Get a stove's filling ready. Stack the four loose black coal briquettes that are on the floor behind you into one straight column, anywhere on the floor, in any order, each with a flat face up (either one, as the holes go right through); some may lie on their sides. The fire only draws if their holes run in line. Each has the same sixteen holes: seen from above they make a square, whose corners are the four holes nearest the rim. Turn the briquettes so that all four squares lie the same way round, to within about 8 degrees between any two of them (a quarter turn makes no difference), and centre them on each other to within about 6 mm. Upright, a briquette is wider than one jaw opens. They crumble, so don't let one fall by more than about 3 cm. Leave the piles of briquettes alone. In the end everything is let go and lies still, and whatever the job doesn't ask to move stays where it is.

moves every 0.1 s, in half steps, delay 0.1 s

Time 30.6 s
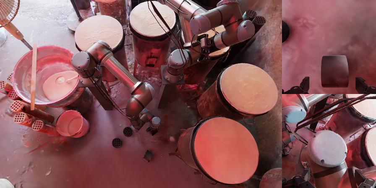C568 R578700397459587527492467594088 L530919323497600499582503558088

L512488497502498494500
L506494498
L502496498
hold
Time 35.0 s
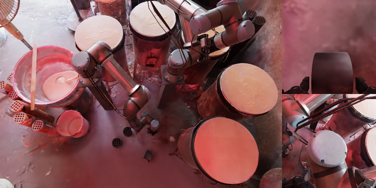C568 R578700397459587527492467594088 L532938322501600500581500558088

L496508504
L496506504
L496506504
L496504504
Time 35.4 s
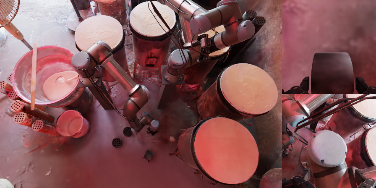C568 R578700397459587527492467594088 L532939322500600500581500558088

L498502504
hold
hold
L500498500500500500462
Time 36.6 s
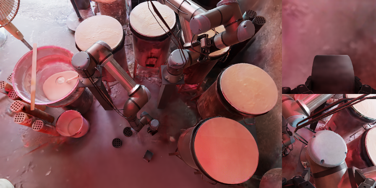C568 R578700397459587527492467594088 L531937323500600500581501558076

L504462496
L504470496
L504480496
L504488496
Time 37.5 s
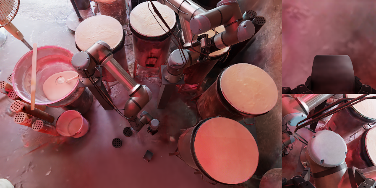C568 R578700397459587527492467594088 L531933323500600500581500558076

hold
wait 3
L499498490502500498490
L500492460511498485490
L498482418520498471490
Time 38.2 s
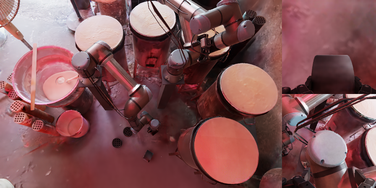C568 R578700397459587527492467594088 L531933322501600501581499558076

L493466374527498452490
L487450340529498440490
L481438331523498435490
L480442353515498443490
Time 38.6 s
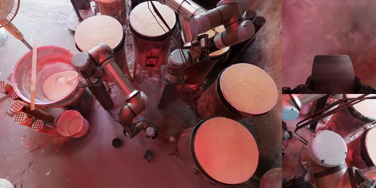C568 R578700397459587527492467594088 L531929307520597512578476558076

L484456395508498460490
L489472437505500476490
L492484468501500486490
L497492484502500494490
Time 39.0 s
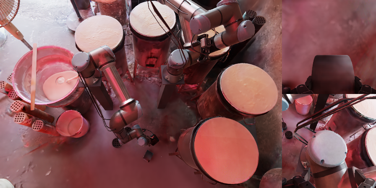C568 R578700397459587527492467594088 L529924295535592515573462557076

L500496494
hold
hold
L482510499506500496490
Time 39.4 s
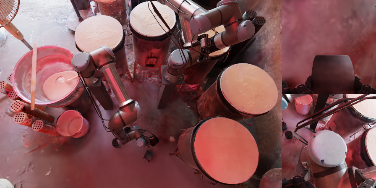C568 R578700397459587527492467594088 L529923294537591516572461557076

L440534497521504487490
L388560498540510470490
L340578501555520451490
L318574498560532433490
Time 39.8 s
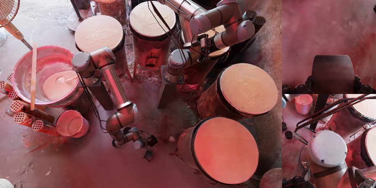C568 R578700397459587527492467594088 L523926293542588522571453553076

L325556493554542425490
L359536492540542434490
L405520493525532453490
L444510497514522471490
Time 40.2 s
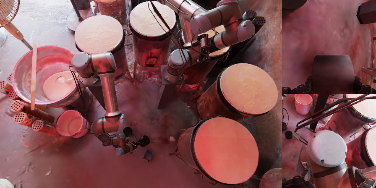C568 R578700397459587527492467594088 L501934291570563532558423527076

L472506502507512484490
L486506505504506492490
L494506508
L498506508
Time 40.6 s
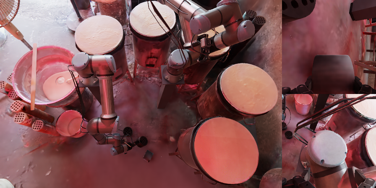C568 R578700397459587527492467594088 L497934290576558530553418522076

L500504508
L500502506
L500502504
hold
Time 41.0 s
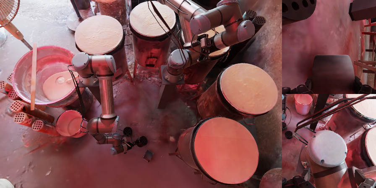C568 R578700397459587527492467594088 L497934291577557530553418521076

L500504502
L500506500
L500510500
L502510498
L502510498
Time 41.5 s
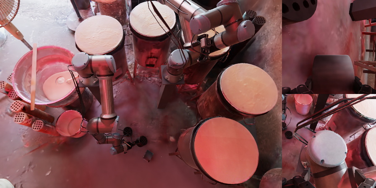C568 R578700397459587527492467594088 L497935291576557530553418521076

L502510498
L502508498
L500508500
L500508500
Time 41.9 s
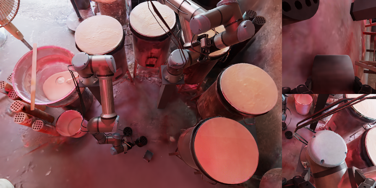C568 R578700397459587527492467594088 L497936291576557530553418521076

L500508500
L500508498
L500508498
L500506498
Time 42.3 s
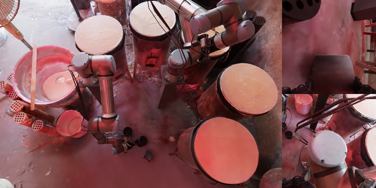C568 R578700397459587527492467594088 L497937292576557530553418521076

L500506498
L500506498
L500508498
L500506498
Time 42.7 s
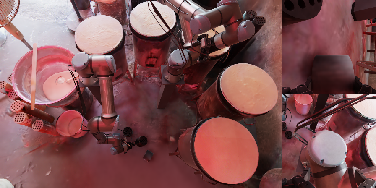C568 R578700397459587527492467594088 L497938292576557530553418521076

L500504498
hold
hold
hold
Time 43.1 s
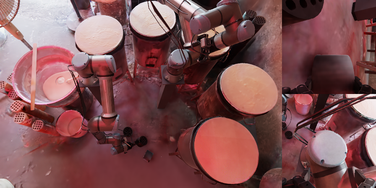C568 R578700397459587527492467594088 L497939292576557530553418521076

L500500498500500500514
L500500498500500500512
L496508496500500500512
L492518494500500500512
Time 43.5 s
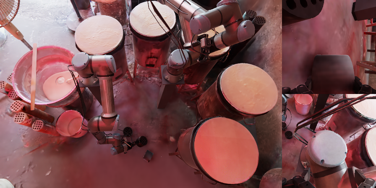C568 R578700397459587527492467594088 L497939291576557530553418521076

L486526493500500500512
L480530493
L478534493
L476534493
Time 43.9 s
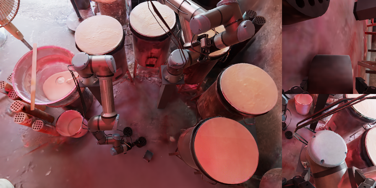C568 R578700397459587527492467594088 L495942290576557530553418521088

L473528491
L469522490
L465514488
L463506486
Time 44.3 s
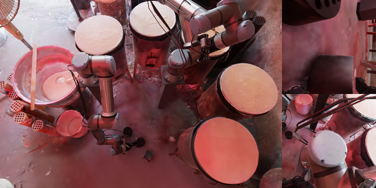C568 R578700397459587527492467594088 L493945289576557530553418521088

L465494486
L467484488
L473474489
L477466487
